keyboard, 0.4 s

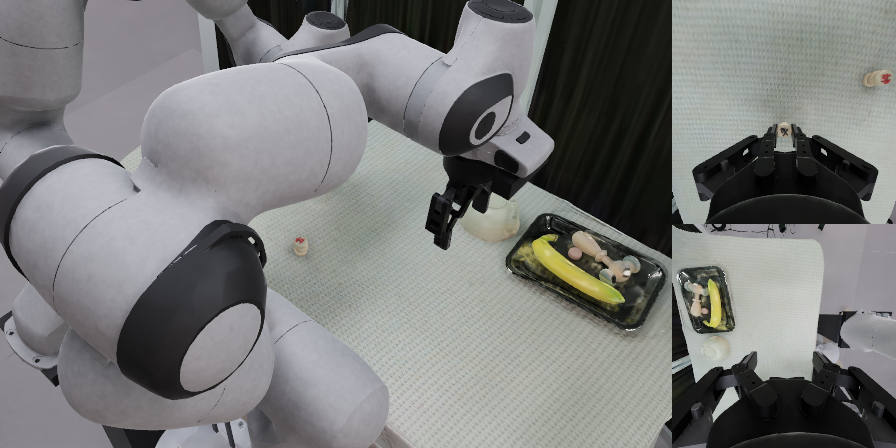R 176 708 660, 1 100 -1, -66 0 -75, 85. L -15 957 1058, 0 100 0, -67 0 -74, 22. Camera 1021, 0 73 68, 100 0 0

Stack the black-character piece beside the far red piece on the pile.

L> a13 r10 s45 x22
